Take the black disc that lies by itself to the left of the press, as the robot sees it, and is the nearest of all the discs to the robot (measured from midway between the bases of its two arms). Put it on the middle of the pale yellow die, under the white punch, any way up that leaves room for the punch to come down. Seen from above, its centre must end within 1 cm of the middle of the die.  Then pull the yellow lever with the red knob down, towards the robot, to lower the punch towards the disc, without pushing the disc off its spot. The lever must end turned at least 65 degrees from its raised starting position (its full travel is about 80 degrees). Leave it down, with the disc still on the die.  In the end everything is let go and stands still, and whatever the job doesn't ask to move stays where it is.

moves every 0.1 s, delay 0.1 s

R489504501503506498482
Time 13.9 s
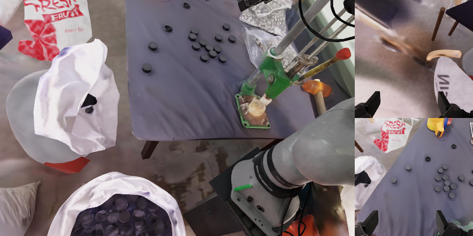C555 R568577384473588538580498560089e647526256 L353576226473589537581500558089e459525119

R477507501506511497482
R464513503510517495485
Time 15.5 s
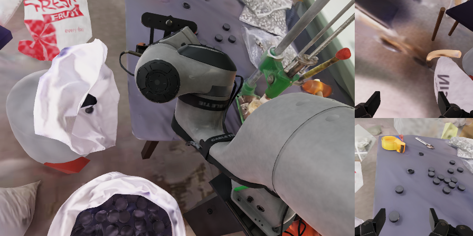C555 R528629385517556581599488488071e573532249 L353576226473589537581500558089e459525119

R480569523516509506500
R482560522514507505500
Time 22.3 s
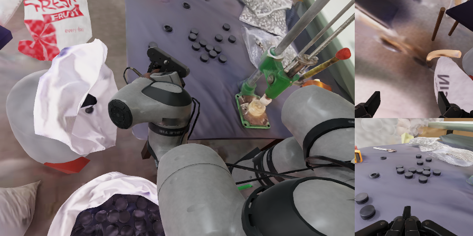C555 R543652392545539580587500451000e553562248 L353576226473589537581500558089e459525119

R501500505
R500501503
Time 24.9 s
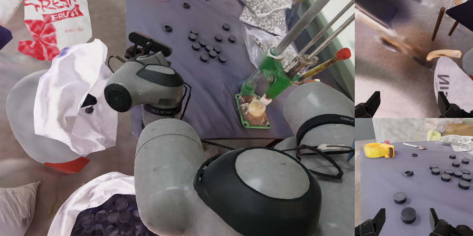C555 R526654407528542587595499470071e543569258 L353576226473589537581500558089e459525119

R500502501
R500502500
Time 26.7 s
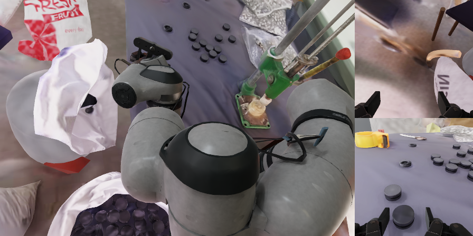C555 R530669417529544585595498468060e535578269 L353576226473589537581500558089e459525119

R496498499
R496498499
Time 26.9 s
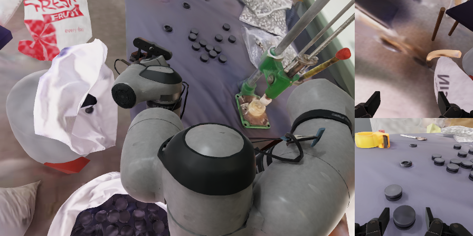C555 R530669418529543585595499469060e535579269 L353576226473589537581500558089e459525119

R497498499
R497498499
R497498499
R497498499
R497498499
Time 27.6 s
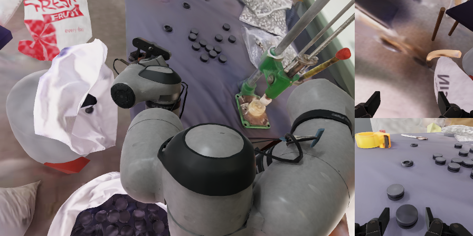C555 R529669418528543586595500469060e535580269 L353576226473589537581500558089e459525119

R502498499
R502499500
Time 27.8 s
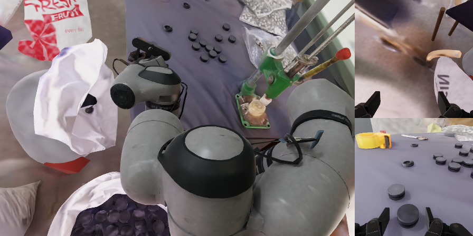C555 R529669417528543586595500469060e536580269 L353576226473589537581500558089e459525119

R503499500
R503499500
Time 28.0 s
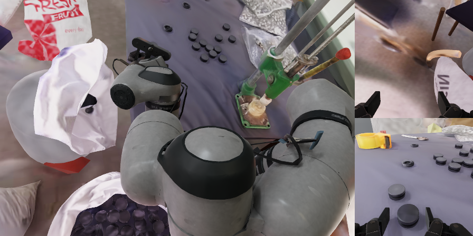C555 R529669418528543586595500469060e536580269 L353576226473589537581500558089e459525119

R502499500
R502499499
R502499499
R502499499
R502499500500500499460
R502499500500500499460
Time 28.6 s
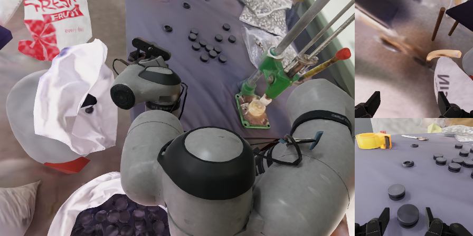C555 R529669418528543586595501469059e536580269 L353576226473589537581500558089e459525119

R502499500499500499460
R502499499499500499460
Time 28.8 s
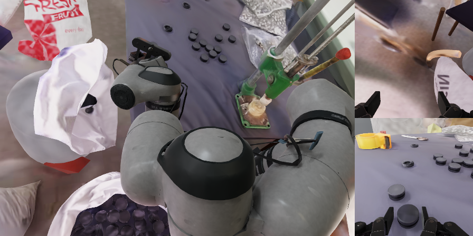C555 R529669418528543586595501469043e536580269 L353576226473589537581500558089e459525119

R502499499499500499461
R502499499499500499467
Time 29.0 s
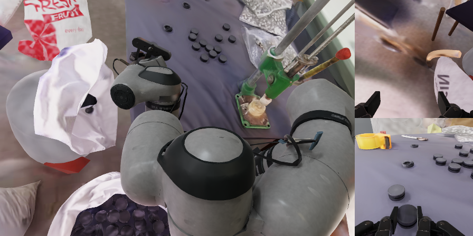C555 R529669418528543586595501469033e536580269 L353576226473589537581500558089e459525119

R502499499499500499467
R502500499499500499467
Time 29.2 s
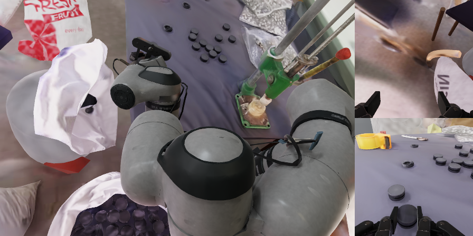C555 R529669418528543586595500469033e536580269 L353576226473589537581500558089e459525119

R502500499
R502500499
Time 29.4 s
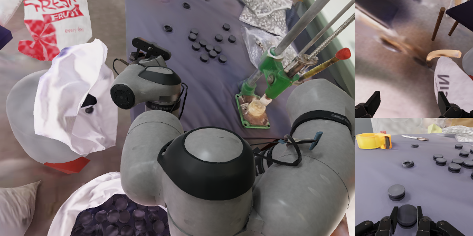C555 R529669418528543586595500469033e536580269 L353576226473589537581500558089e459525119

R502500499
R502500499
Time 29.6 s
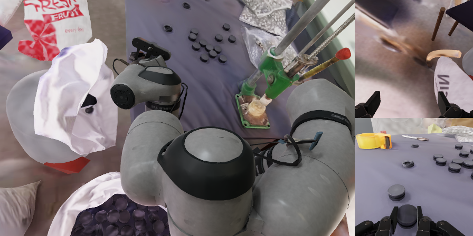C555 R529669418528543586595500469033e536580269 L353576226473589537581500558089e459525119

R502500499
R502500499
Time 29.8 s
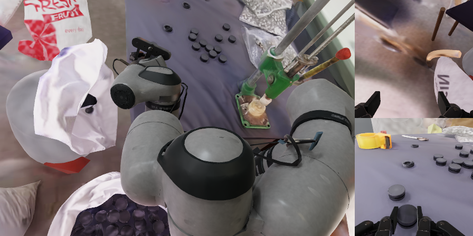C555 R529669418528543586595500469033e536580269 L353576226473589537581500558089e459525119

R502500499
R502500499
hold
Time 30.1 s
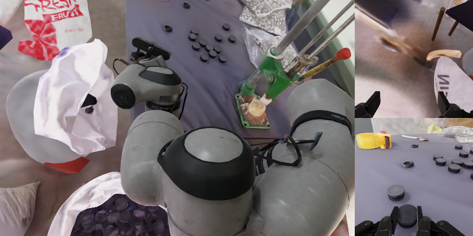C555 R529669418528543586595499469033e536580269 L353576226473589537581500558089e459525119

hold
hold
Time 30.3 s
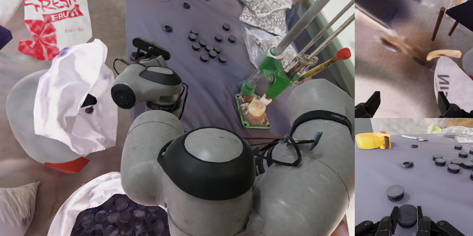C555 R529669418528543586595499469033e536580269 L353576226473589537581500558089e459525119

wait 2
R503487495500502501490
R508473491500504501490
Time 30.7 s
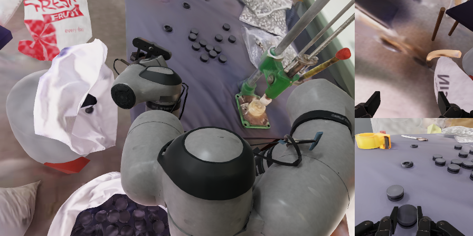C555 R529669418528543586595499469033e536580268 L353576226473589537581500558089e459525119

R519459481500509500490
R529450471500513500490
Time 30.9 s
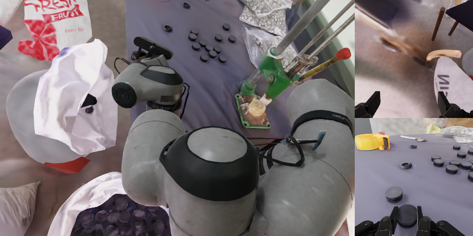C555 R531666417529543585595500467033e536578267 L353576226473589537581500558089e459525119

R540459457499517500490
R547472447498519500490
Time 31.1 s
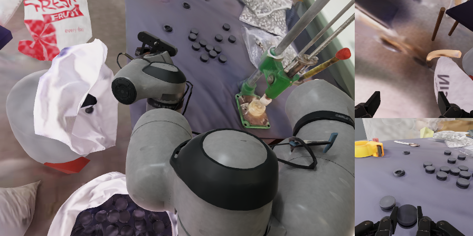C555 R535659414535542584592500462033e539573264 L353576226473589537581500558089e459525119

R553485442498521500490
R555491443499521500490
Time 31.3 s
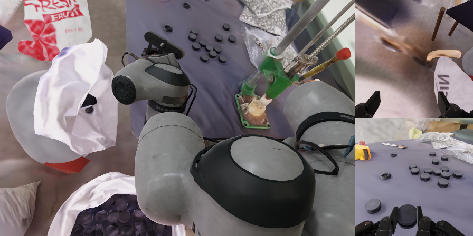C555 R542655406543543580588499453033e542567259 L353576226473589537581500558089e459525119

R556493447501522500490
R557495450502523501490
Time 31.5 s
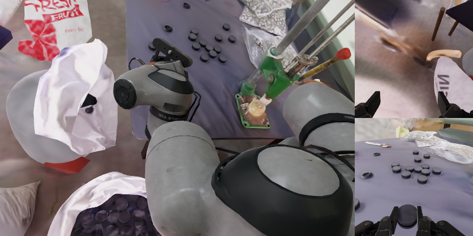C555 R550655398551544574583498444033e546562255 L353576226473589537581500558089e459525119

R559497454502524501490
R561498457502525501490
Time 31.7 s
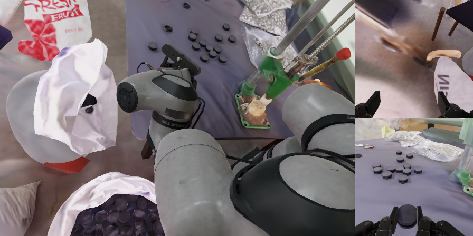C555 R557654393557543569578497437033e549560253 L353576226473589537581500558089e459525119

R562498463503526501490
R563498468503527501490
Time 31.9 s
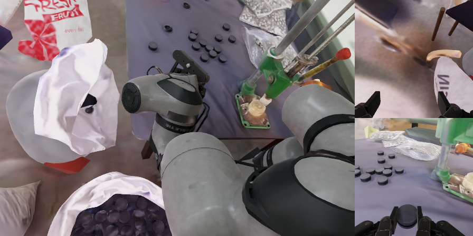C555 R567654386566543562570497429033e551557251 L353576226473589537581500558089e459525119

R562499475503527501490
R561500480503527501490
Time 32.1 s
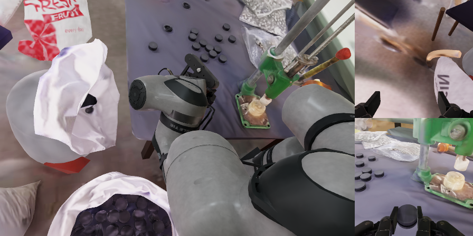C555 R577654381573543553560496420033e552555251 L353576226473589537581500558089e459525119

R561501485503528501490
R561501488503528501490
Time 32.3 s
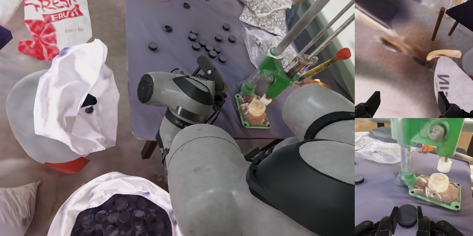C555 R589654377581543541547496412033e550554254 L353576226473589537581500558089e459525119

R557502490504527501490
R552502491503525500490
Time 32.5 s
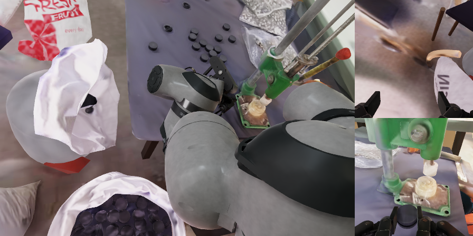C555 R599654375585543529534496406033e546554259 L353576226473589537581500558089e459525119

R541501492503520499490
R531500494503516499490
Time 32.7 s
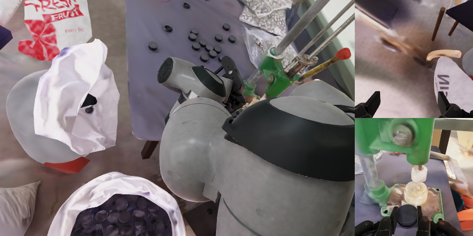C555 R607655374588544519523497403033e542554265 L353576226473589537581500558089e459525119

R517499497503510499490
R507498499503506498490
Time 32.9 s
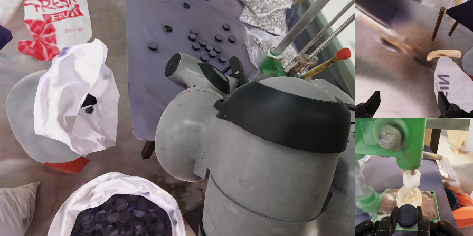C555 R612655373589544512515497401033e540554269 L353576226473589537581500558089e459525119

R501498500503503498490
R499498501503502498490
